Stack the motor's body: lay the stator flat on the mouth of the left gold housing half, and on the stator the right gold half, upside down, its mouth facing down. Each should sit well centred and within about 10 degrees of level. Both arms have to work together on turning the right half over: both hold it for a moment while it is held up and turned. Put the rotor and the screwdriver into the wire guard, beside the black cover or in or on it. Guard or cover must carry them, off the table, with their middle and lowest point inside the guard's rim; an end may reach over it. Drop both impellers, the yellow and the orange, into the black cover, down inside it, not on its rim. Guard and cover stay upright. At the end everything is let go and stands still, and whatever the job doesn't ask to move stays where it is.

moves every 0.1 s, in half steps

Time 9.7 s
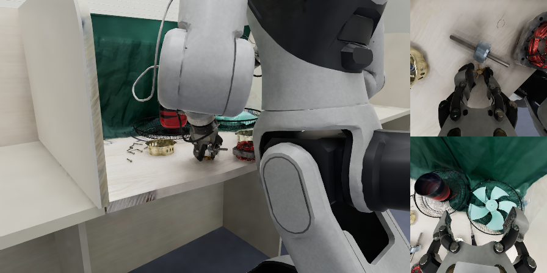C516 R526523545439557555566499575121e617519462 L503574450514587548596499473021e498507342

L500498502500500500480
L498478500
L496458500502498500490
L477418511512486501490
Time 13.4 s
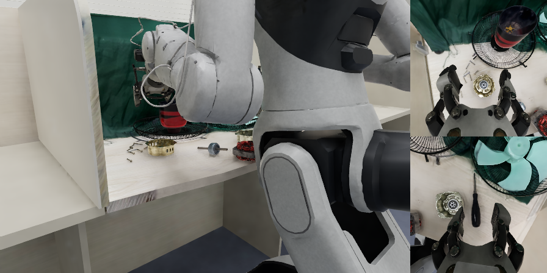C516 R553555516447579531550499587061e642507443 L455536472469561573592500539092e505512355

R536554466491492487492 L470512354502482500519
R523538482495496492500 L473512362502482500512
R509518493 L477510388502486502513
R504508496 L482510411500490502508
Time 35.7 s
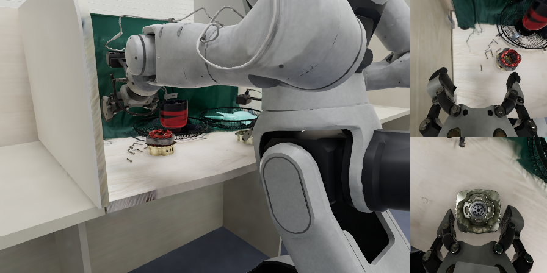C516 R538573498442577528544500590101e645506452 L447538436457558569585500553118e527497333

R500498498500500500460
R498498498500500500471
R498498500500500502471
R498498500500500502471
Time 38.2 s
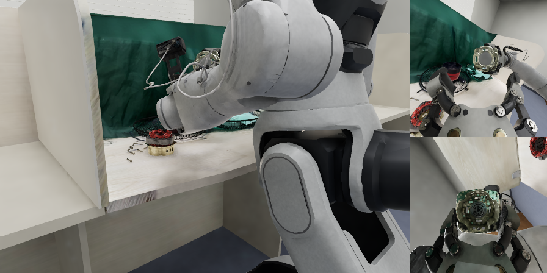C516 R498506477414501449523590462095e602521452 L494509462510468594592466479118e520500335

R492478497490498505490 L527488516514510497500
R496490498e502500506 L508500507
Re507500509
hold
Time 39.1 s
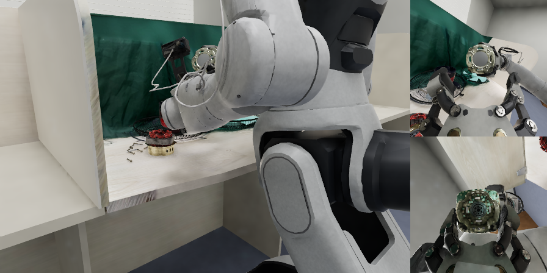C516 R497504477415498448522589460095e602521453 L497507468512464593591466475118e518504339

L510482559e482524533
L508482555e478522531
L511486547
L508490535
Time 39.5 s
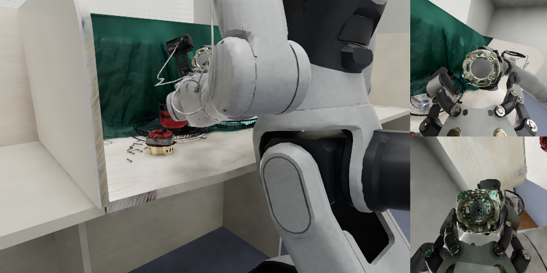C516 R497504477415498448522589460095e602521453 L498505477512464593591466475118e516508345

L506490526
L503498516500500500460
L501500508500500500460
L502502502500500500460
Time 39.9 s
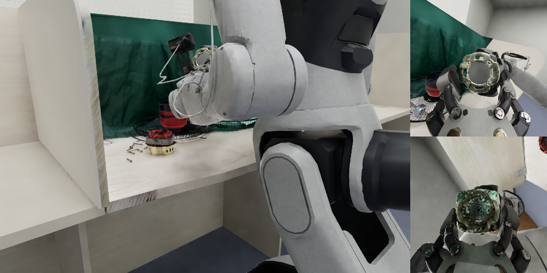C516 R497504478414498449522589460095e602521453 L500503480513464592591466474088e516509348

L498502502500498500479
L498502502498498500479
L498502502498500500479
hold
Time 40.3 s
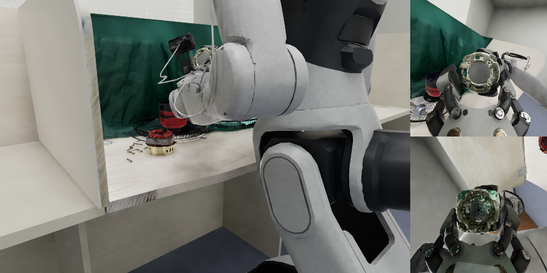C516 R497504478414498449522589460095e602521453 L500503481512464592591466475088e516509348

hold
hold
R500500498492504501490 L498502500492504501490
R500500498484508503490 L498502500484508503490
R500498498472514504490e513496457 L498502500476514504490
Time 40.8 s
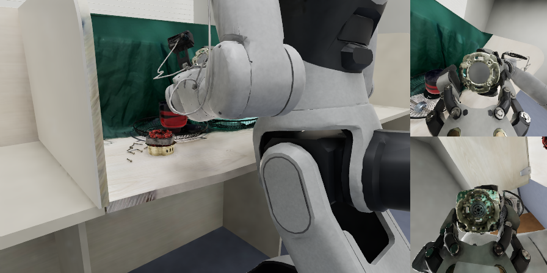C516 R497504478412493453519586452095e602521448 L500504481517472594589464473088e514509347

R500498498466518506490e516494443 L498502500468518506490
R500500496466520506490 L500504498465520508490
R500496496468520506490 L500502498467518510490
R500496498478512505526 L498500500482512507490
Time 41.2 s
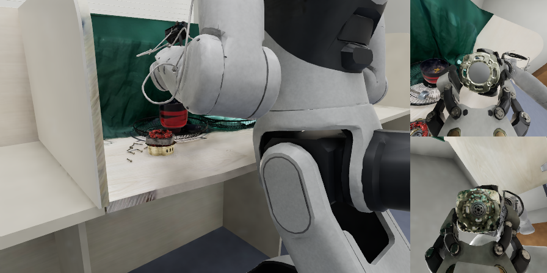C516 R497504478407481467509573432096e603519437 L500504481530494595587461470088e506508345

R500496496490504503526 L498498500494506504490
R498500498496502500521e510500501
R498504502498502498505e512500505
R500508502
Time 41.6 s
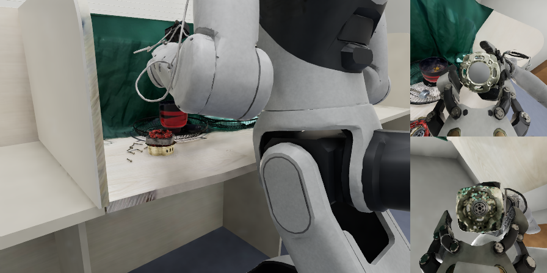C516 R497503477407479469507571430119e604519435 L500505481532496595587461469088e504508345

R500506502
R500504502
R500504502
hold
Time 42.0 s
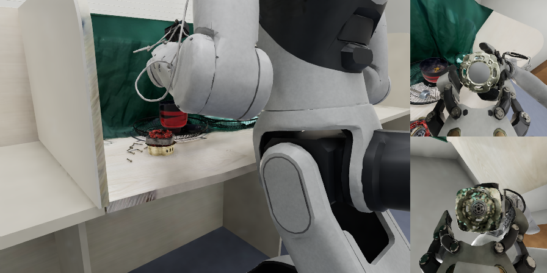C516 R497504478407479469507571430119e604519435 L500504481532496595587461469088e504508345

hold
hold
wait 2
R516506507
R533514516
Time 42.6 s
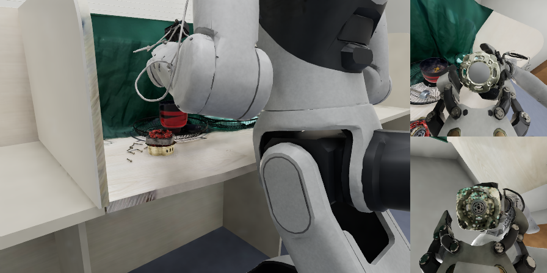C516 R499505478407479469507571430119e606519436 L500504481532496595587461469088e503508344

R564528536510500501500 L487494487496498502490
R585538548520500501500 L474486472494498504490
R559536544548502499500 L444530462473492518490
R524526532572502501500e557498574 L418578462450488531490
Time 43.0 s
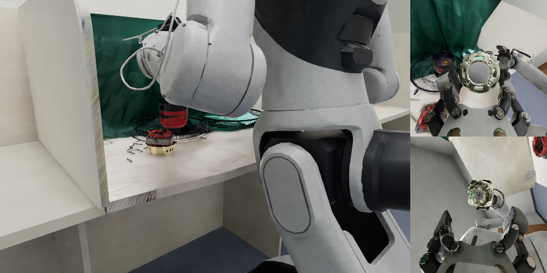C516 R511511486407486466506586450119e615519444 L491509475528513595591465478088e499506341

R506514524582500503500e553494580 L410602466442486534490
R503514520582498501500 L414604472441486536490
R503512518582498501500 L417610476441486536490
R503510522582500501500 L421612479444488534490
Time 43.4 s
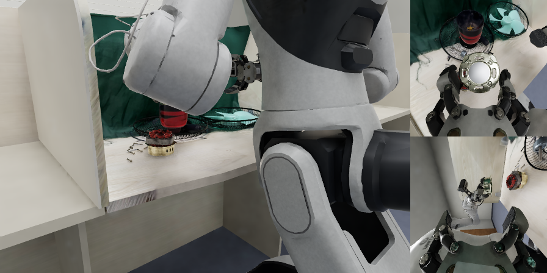C516 R512515491407504463504600501119e622518455 L475529469511554584598483498088e490504341

R503512522582500501500 L439606484454490527490
R503510520580500503500e534484530 L453598489466492522490
R503510520580498503500e535484520 L476572494481496511490
R505514516580498501500 L494548498492500501490
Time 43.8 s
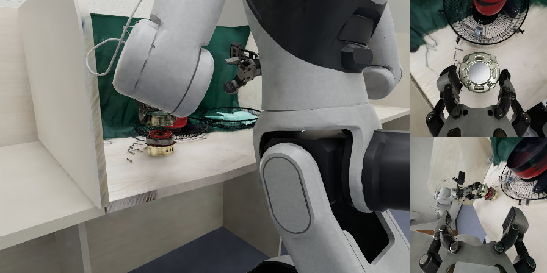C516 R513518496407523473503582558119e629515461 L464548466496574567600499507088e485506347

R503510516570500503500 L500522500
R503508512562500502500 L502510500
R501508510550500501500
R502504506538498501500
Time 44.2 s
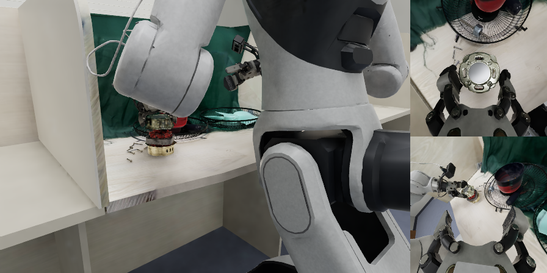C516 R513521500406532487502544590119e632514459 L464551466496574567600499507088e485506347

R502504506536500500500
R502504506536500502500
R500502500518498501500
hold
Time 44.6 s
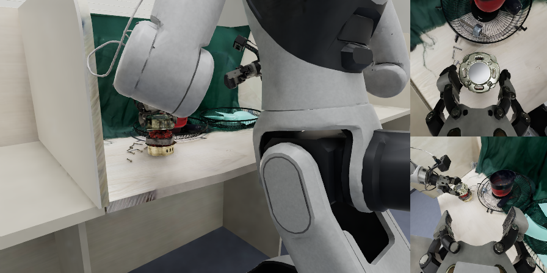C516 R514521501406533493502526596119e633513457 L464551466496574567600499507088e485506347

hold
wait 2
L500510498
L500518498
L500526496
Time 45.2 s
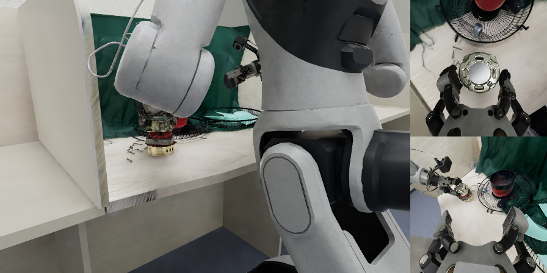C516 R514521501406533492502526596119e633513457 L464553466496574567600500507088e485506347

L500526496
L502524496
L502520496
L502510496498500500527
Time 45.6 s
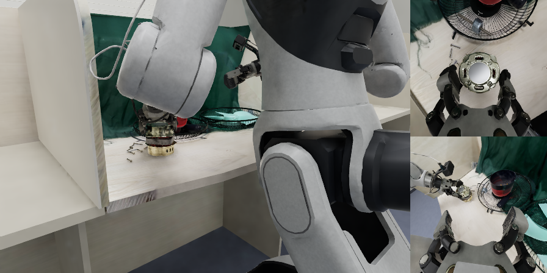C516 R514521501406533492501526596119e633513457 L464557466496574567600500507088e486506347

L500502496498498500527
L502500498500500500521
L502502498500500500505
L500504498
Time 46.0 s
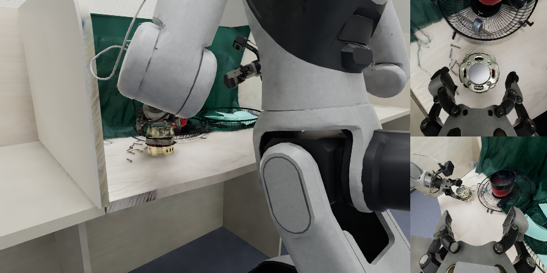C516 R514521501406533492501526596119e633513457 L464557466496574567600500507113e486506347

L500504498
hold
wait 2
L500480498
L500462498
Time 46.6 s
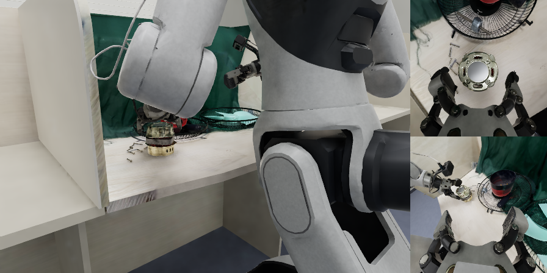C516 R514521501406533492501526596119e633513457 L465555466496575566600499507113e486506346

L482432477506488502500
L465416450512476505500
L450432412518462507500
L441456390522452507500
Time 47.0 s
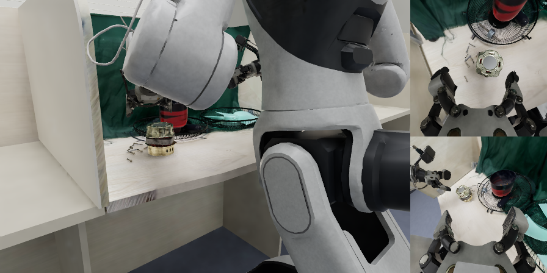C516 R514521501406533492501526596119e633513457 L456541454479567572596501528113e493500335

L449482392518456505506
L460492409514462503506
L470496434510472503505
L477496450506480502500
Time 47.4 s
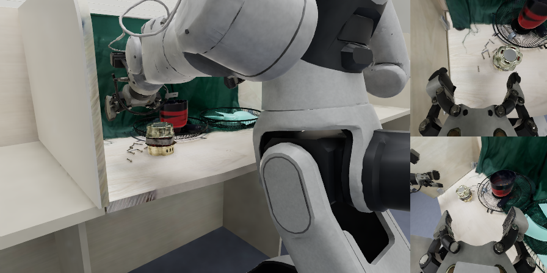C516 R514521501406533492501526596119e633513457 L448538438460559570586499550119e508492323

L488496475504490502500
L497498492
hold
hold
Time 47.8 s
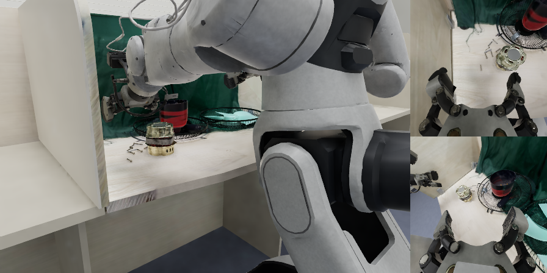C516 R514521501406533492501526596119e633513457 L447538436457558570585499553120e511490322

hold
hold
hold
hold
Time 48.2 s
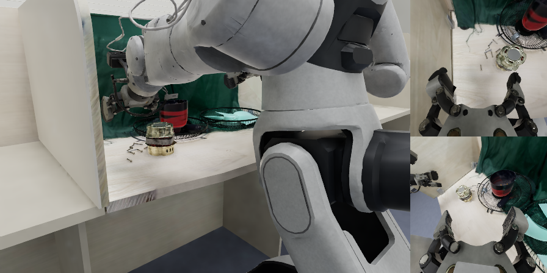C516 R514521501406533492501526596119e633513457 L447538436457558570585500553120e511490322

hold
hold
hold
hold
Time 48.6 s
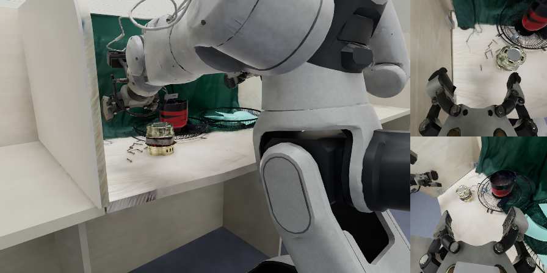C516 R514521501406533492501526596119e633513457 L447538436457557570585500553120e511490322

hold
hold
hold
hold
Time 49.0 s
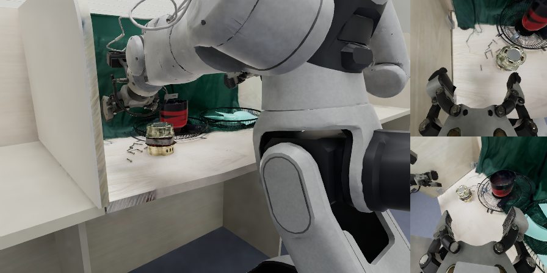C516 R514521501406533492501526596119e633513457 L447538436457557570585500553120e511490322

done
